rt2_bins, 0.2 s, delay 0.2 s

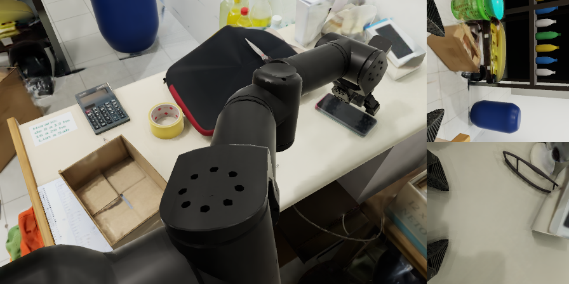R 308 -876 3, 15 -57 -81, -97 -26 0, 71. L 594 234 95, 95 -15 -27, -15 -99 0, 95. Camera -89 -157 723, 53 -31 -79, -51 -86 0

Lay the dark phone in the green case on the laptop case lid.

0 126 137 128 136 130 128 66 128 128 128 128 128 128 0
